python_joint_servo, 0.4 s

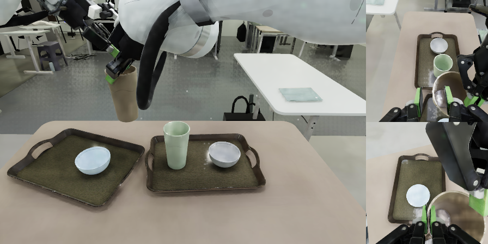R joints 33 5 15 -102 20 145 -36, 469 155 347, 26 62 -74, 95 -31 7, 7. L joints -34 -1 26 -95 -44 99 81, 549 152 391, -1 -67 -74, -99 -7 8, 40. Camera -81 -25 568, 83 -2 -55, -2 -100 2
right.servo_j([0.571, 0.081, 0.266, -1.774, 0.351, 2.529, -0.634])
right.gripper.move(0.007)
left.servo_j([-0.598, -0.019, 0.452, -1.659, -0.761, 1.730, 1.417])
left.gripper.move(0.040)

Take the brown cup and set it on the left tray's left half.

right.servo_j([0.574, 0.087, 0.268, -1.769, 0.342, 2.531, -0.624])
right.gripper.move(0.000)
left.servo_j([-0.598, -0.016, 0.452, -1.657, -0.763, 1.731, 1.417])
